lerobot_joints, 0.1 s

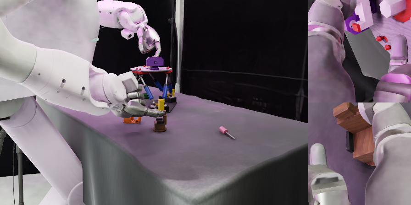R joints -48 -22 93 124 76 -18 -11, 264 -254 63, 93 -35 -12, -34 -93 11, 51, tips -56 -66 199, -53 -127 198, -27 -78 95, -8 -80 90, 11 -87 79. L joints 92 -42 -1 86 -44 37 -24, 440 48 217, -57 -46 -68, 80 -13 -59, 49, tips -55 65 196, -54 126 196, -30 81 94, -8 84 90, 10 90 79. Camera -225 -891 267, 58 78 -22, 80 -60 0
{"right_j1.pos": -48.1, "right_j2.pos": -21.8, "right_j3.pos": 93.1, "right_j4.pos": 124.0, "right_j5.pos": 76.3, "right_j6.pos": -18.0, "right_j7.pos": -10.6, "right_grip.pos": 53, "right_thumb_x.pos": -56.0, "right_thumb_y.pos": -66.5, "right_thumb_z.pos": 198.7, "right_index_x.pos": -52.6, "right_index_y.pos": -126.6, "right_index_z.pos": 197.8, "right_middle_x.pos": -26.8, "right_middle_y.pos": -78.5, "right_middle_z.pos": 95.3, "right_ring_x.pos": -7.6, "right_ring_y.pos": -80.5, "right_ring_z.pos": 89.6, "right_little_x.pos": 11.1, "right_little_y.pos": -87.3, "right_little_z.pos": 79.4, "left_j1.pos": 92.0, "left_j2.pos": -42.4, "left_j3.pos": -0.7, "left_j4.pos": 86.4, "left_j5.pos": -44.0, "left_j6.pos": 37.3, "left_j7.pos": -24.4, "left_grip.pos": 52, "left_thumb_x.pos": -55.3, "left_thumb_y.pos": 65.4, "left_thumb_z.pos": 195.7, "left_index_x.pos": -54.1, "left_index_y.pos": 125.9, "left_index_z.pos": 196.0, "left_middle_x.pos": -29.5, "left_middle_y.pos": 81.1, "left_middle_z.pos": 93.9, "left_ring_x.pos": -7.7, "left_ring_y.pos": 83.8, "left_ring_z.pos": 90.0, "left_little_x.pos": 9.9, "left_little_y.pos": 89.6, "left_little_z.pos": 79.0}

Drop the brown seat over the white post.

{"right_j1.pos": -48.5, "right_j2.pos": -18.1, "right_j3.pos": 92.5, "right_j4.pos": 123.5, "right_j5.pos": 84.1, "right_j6.pos": -18.4, "right_j7.pos": -9.9, "right_grip.pos": 57, "right_thumb_x.pos": -55.7, "right_thumb_y.pos": -67.1, "right_thumb_z.pos": 198.7, "right_index_x.pos": -52.3, "right_index_y.pos": -125.9, "right_index_z.pos": 197.7, "right_middle_x.pos": -26.8, "right_middle_y.pos": -78.5, "right_middle_z.pos": 95.3, "right_ring_x.pos": -7.7, "right_ring_y.pos": -80.5, "right_ring_z.pos": 89.6, "right_little_x.pos": 11.1, "right_little_y.pos": -87.3, "right_little_z.pos": 79.4, "left_j1.pos": 92.0, "left_j2.pos": -42.4, "left_j3.pos": -0.7, "left_j4.pos": 86.4, "left_j5.pos": -44.0, "left_j6.pos": 37.3, "left_j7.pos": -24.4, "left_grip.pos": 55, "left_thumb_x.pos": -55.2, "left_thumb_y.pos": 65.6, "left_thumb_z.pos": 195.7, "left_index_x.pos": -53.9, "left_index_y.pos": 125.4, "left_index_z.pos": 196.0, "left_middle_x.pos": -29.6, "left_middle_y.pos": 81.2, "left_middle_z.pos": 93.8, "left_ring_x.pos": -7.7, "left_ring_y.pos": 83.8, "left_ring_z.pos": 90.0, "left_little_x.pos": 9.9, "left_little_y.pos": 89.6, "left_little_z.pos": 79.0}
